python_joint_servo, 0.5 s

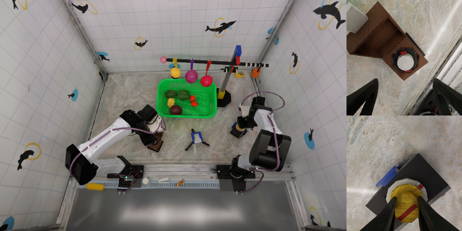R joints -18 80 49 -48 -6 -24, 255 -370 66, 22 3 -97, 11 -99 -1, 24. L joints -41 70 58 -70 4 23, 156 156 133, 7 -15 -99, -89 -45 0, 65. Camera -177 1 945, 50 4 -87, 1 -100 -4
right.servo_j([-0.308, 1.396, 0.856, -0.835, -0.111, -0.415])
right.gripper.move(0.024)
left.servo_j([-0.713, 1.215, 1.007, -1.215, 0.072, 0.404])
left.gripper.move(0.065)

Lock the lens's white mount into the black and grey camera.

right.servo_j([-0.312, 1.379, 0.957, -0.961, -0.099, -0.414])
right.gripper.move(0.012)
left.gripper.move(0.064)
